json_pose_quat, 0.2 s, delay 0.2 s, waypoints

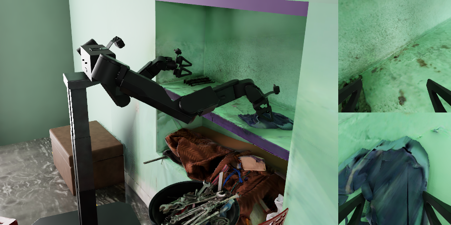R 675 -420 37, 54 -28 -79, -48 -88 -2, 88. L 550 171 135, 91 -36 -21, -41 -88 -26, 99. Camera -327 -1708 626, 35 87 -34, 93 -37 0
{"right": {"position": [0.675, -0.420, 0.037], "rotation": [0.069, 0.917, -0.237, 0.314], "gripper": 0.088}, "left": {"position": [0.550, 0.171, 0.135], "rotation": [0.032, 0.737, -0.247, 0.628], "gripper": 0.099}}

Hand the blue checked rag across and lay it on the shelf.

{"right": {"position": [0.667, -0.416, 0.005], "rotation": [0.071, 0.927, -0.239, 0.280], "gripper": 0.013}, "left": {"position": [0.550, 0.171, 0.136], "rotation": [0.032, 0.737, -0.248, 0.628]}}
